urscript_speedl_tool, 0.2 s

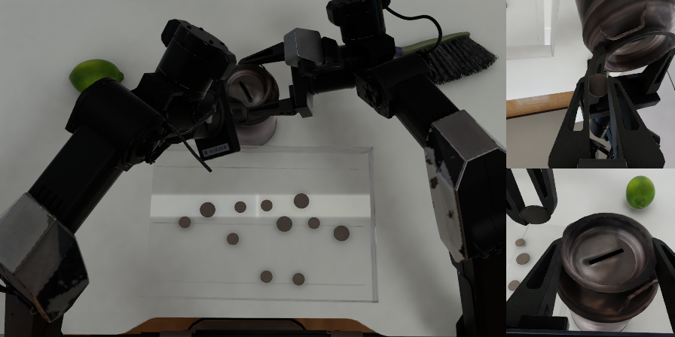R -14 721 306, -96 25 -9, -10 -1 100, 70. L -29 688 254, 45 84 32, -24 -23 94, 18. Camera 876, -1 97 25, 100 1 0

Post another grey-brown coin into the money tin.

speedl(in_tool([0.000, 0.000, 0.000, 0.00, 0.00, 0.00]), a=5) # right
rq_move(100) # right
speedl(in_tool([0.012, 0.072, 0.009, 0.03, -0.23, -0.68]), a=5) # left
rq_move(247) # left
